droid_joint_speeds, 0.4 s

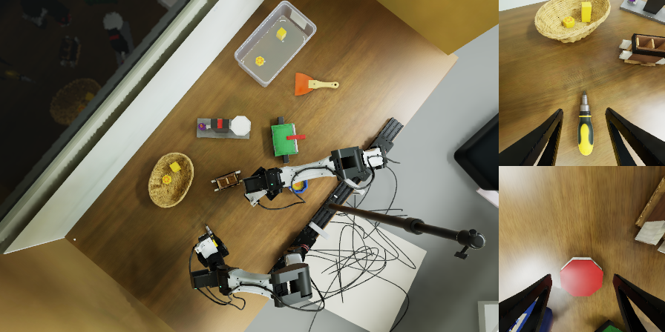R joints 51 128 97 -52 -3 -31, 271 118 41, 3 14 -99, 99 -12 1, 77. L joints 46 93 52 -28 39 59, 305 415 104, 65 -24 -72, -35 -94 0, 54. Camera 314 157 1424, 4 -5 -100, -77 -64 0

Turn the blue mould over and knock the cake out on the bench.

[-0.04, -0.56, -0.58, 0.36, -0.19, -0.06, 0.16, 0.00, 0.00, 0.00, 0.00, 0.00, 0.00, 0.41]
